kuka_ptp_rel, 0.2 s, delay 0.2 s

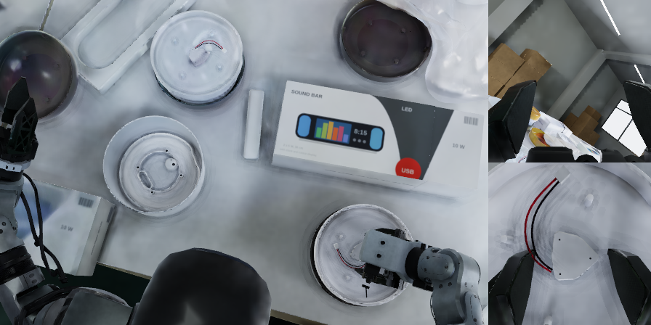R joints -15 -70 17 -4 15 1 69, 204 -195 78, 3 55 -83, 100 -4 0, 55. L joints 0 37 50 4 -90 28 -48, 251 351 281, 84 -15 53, -49 -62 61, 69. Camera 105 -11 978, 20 6 -98, 30 -96 0

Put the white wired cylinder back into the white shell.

R: PTP_REL {A1 1.04, A2 -3.58, A3 -3.48, A4 -2.50, A5 3.73, A6 1.89, A7 1.37}
R: GRIP(55.9)
L: GRIP(70.4)
